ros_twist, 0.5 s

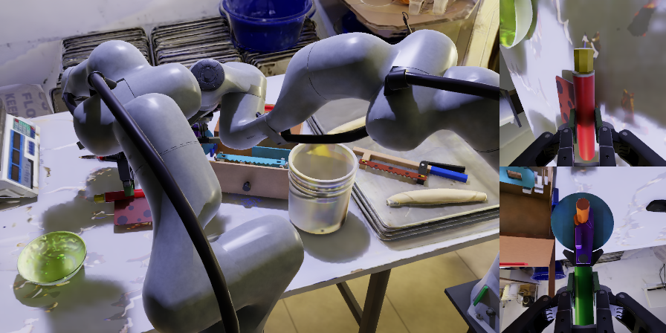R 673 214 191, 70 -4 -71, 11 99 6, 25. L 567 429 53, -59 9 -80, 79 -13 -60, 26. Camera -482 407 966, 74 -22 -64, -29 -96 -1

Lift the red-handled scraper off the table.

right_twist: {linear: {x: 0.020, y: -0.003, z: -0.020}, angular: {x: 0.00, y: 0.01, z: 0.01}}
right_gripper: {position: 0.000}
left_twist: {linear: {x: -0.001, y: 0.000, z: 0.000}, angular: {x: 0.00, y: 0.00, z: 0.00}}
left_gripper: {position: 0.000}
